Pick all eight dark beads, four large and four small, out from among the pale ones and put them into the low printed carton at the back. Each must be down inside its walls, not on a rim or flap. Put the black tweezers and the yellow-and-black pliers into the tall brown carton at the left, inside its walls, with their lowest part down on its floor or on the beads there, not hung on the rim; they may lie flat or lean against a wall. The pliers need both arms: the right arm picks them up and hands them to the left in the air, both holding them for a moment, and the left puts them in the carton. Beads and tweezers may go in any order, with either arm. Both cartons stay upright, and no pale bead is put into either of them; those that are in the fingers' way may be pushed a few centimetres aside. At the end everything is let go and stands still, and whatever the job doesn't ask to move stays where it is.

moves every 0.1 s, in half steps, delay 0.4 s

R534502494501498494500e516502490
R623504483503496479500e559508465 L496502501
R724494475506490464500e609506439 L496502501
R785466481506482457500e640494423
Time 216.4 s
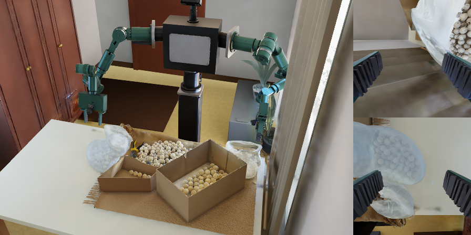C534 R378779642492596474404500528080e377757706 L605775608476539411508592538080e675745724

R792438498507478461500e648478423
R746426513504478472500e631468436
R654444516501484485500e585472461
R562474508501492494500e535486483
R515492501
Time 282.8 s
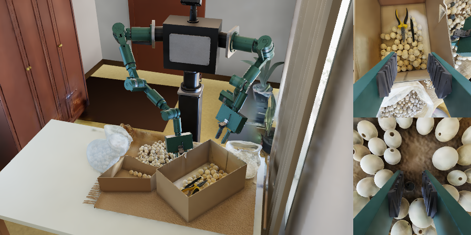C534 R503831616509594467404500473024e444737682 L552770593460588475445499584040e579755658

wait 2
R500502500500500500477
R500502500500500500477
R500500500500500500485
R500500500500498500489
R500500500500500500489
R500500500500500500489
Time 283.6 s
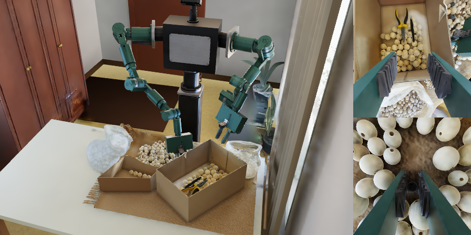C534 R503831616509594466404500473014e444737682 L552770593460588475445499584040e579755658

R500480500
R500460500
R498474500
R498494500
hold
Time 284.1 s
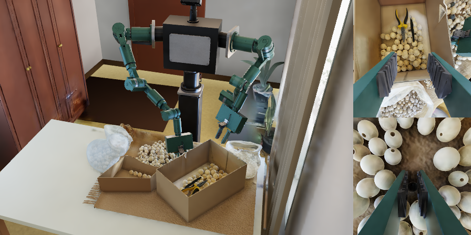C534 R504830617510594467404500472013e444737682 L552770593460588475445499584040e579755658

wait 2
R474468486
R446434474498500499490
R423432461
R412444459498500500490
R407444457496502499490
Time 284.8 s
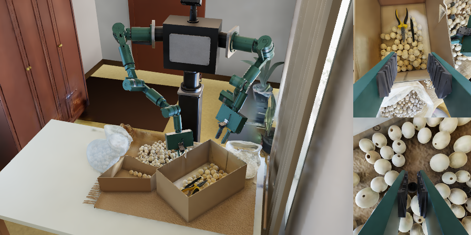C534 R503825616510594467404500472013e439738680 L552770593460588475445499584040e579755658

R410444458
R409444456496500499490
R411442456
R410444458496502499490
R412442458
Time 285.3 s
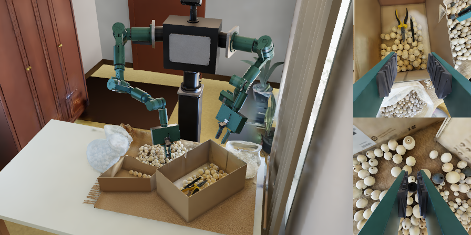C534 R483809607511593464404501472013e419738675 L552770593460588475445499584040e579755658

R412442458
R411442456496500499490
R412442458
R410442458496500499490
R448464473
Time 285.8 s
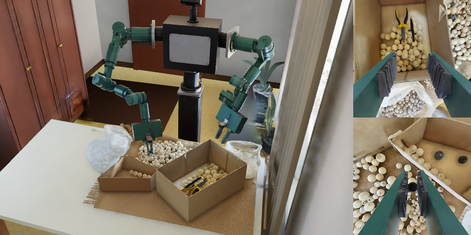C534 R460794596512592462404501472013e400732671 L552770593460588475445499584040e579755658

R486492493
hold
hold
hold
hold
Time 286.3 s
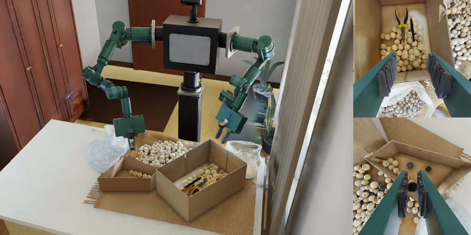C534 R441781587512590458404500473013e388725670 L552770593460588475445499584040e579755658

R500502490e506502499
R497512464497504497490e522508497
R491528436493506496490e537518499
R485552428493506496490e551524500
R483580438495504497490e562526502
R485606463500502500490e567526504
R494622491505500503490e567524506
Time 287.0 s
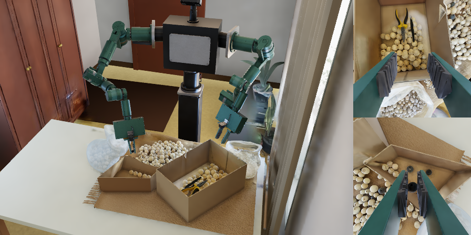C534 R441783581513589457404501474013e391727670 L552770593460588475445499584040e579755658

R506620515507496502490e559520506
R513600530509494502490e545514508
R512564524506496501490e530508503
R509524510e513504501
R502504501
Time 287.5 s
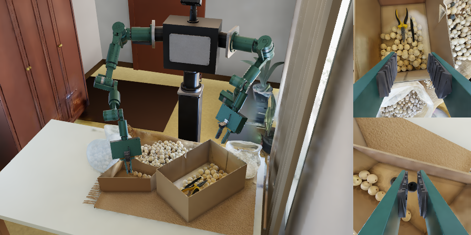C534 R437808571512589455403500475013e406733670 L552770593460588475445499584040e579755658

hold
hold
hold
R500500500500500500514
R500500500500500500511
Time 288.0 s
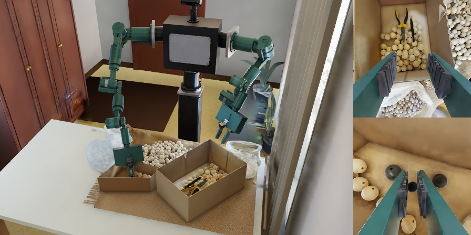C534 R439820575513590459404501472013e412735671 L552770593460588475445499584040e579755658

R500500500500500500507
hold
hold
hold
R495454514
R491410529
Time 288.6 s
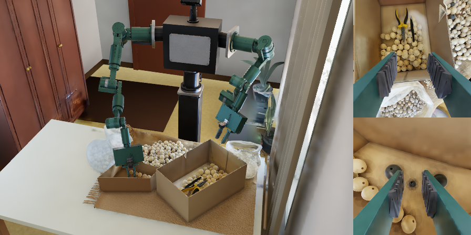C534 R439820575513590459404501472024e411735672 L552770593460588475445499584040e579755658

R490404535500500502517
R497412538500500502517
R520432530499484506510
R539454526502472510500
R551464523503468512500
R559460521501468512500
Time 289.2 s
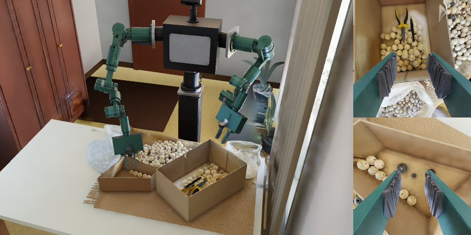C534 R438804579513590459404501472031e404739675 L552770593460588475445499584040e579755658

R559462523501468512500
R559462523501468512500
R534476512501482506500
R511492502
hold
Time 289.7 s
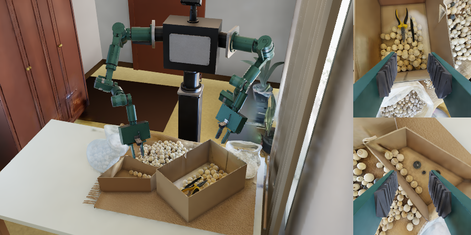C534 R449791587513592464414492449041e405736673 L552770593460588475445499584040e579755658

hold
hold
R509506504e504500499
R535522510502494500500e510496498
R562544518504488499500e517490494
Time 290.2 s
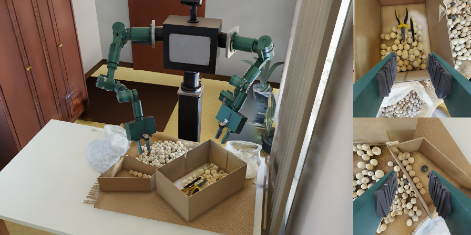C534 R456786589514593466421490440041e408733671 L552770593460588475445499584040e579755658

R581564528504486499500e523488494
R582576534504486499500e527486493
R572584536504488501500e531482493
R555584530503490503500e533478490
R536576520499494504500e533478490
R514564507497498505500e527480493
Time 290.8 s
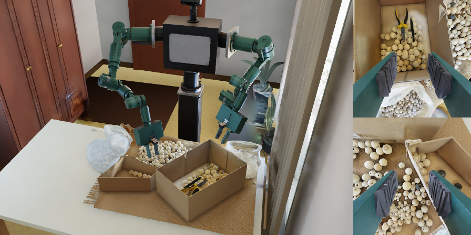C534 R467795593516594469425491434041e411732670 L552770593460588475445499584040e579755658

R499552496495500505500e525482494
R493534489493502506500e519484495
R493518489495500503500e512490497
R497506495e504496499
hold
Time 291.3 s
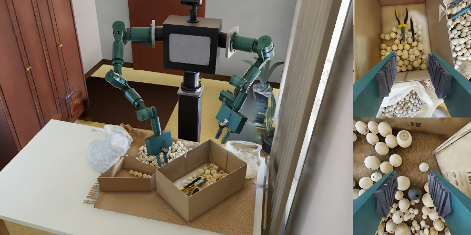C534 R479818599516594471430490429041e418727668 L552770593460588475445499584040e579755658

hold
hold
hold
R500502500500500500466
R500506498500500500466
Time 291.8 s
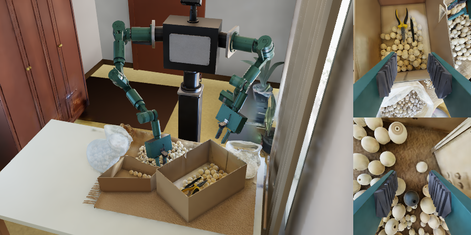C534 R478822598514594468430486430041e421725667 L552770593460588475445499584040e579755658

R498506499500500500475
R498506499500500500486
R500514498
R500522498
R502524501
R500524502
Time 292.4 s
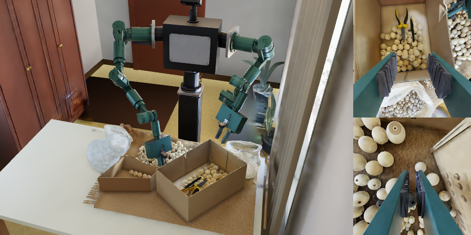C534 R477822597514594468430486430008e421725667 L552770593460588475445499584040e579755658

R500522502
R500520502
R502514501
R502506500
hold
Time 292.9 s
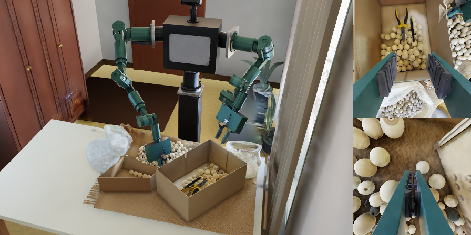C534 R477827597514594468430486430004e425726668 L552770593460588475445499584040e579755658

hold
hold
R500502500500500500532
R500500500500500500533
R500500500500500500524
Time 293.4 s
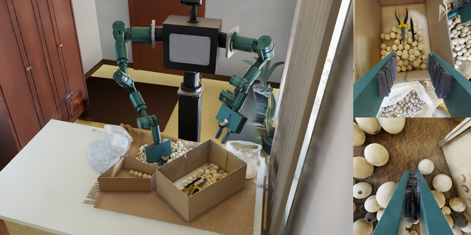C534 R477830597514594468430486430004e427727669 L552770593460588475445499584040e579755658

R498500500500500500512
hold
hold
hold
hold
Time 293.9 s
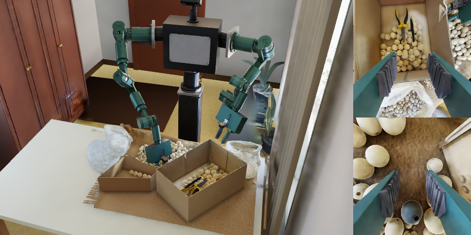C534 R477830597514594468430486430035e428727669 L552770593460588475445499584040e579755658

hold
R500500498
hold
hold
R495500505
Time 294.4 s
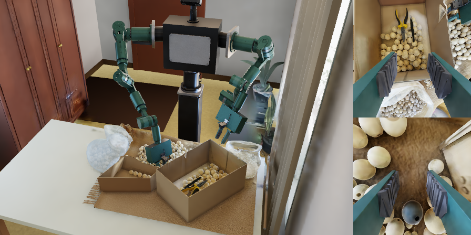C534 R478829597514594468430486430036e427727669 L552770593460588475445499584040e579755658

R492500508
R487502507
R487502507
R492500508
R491500506
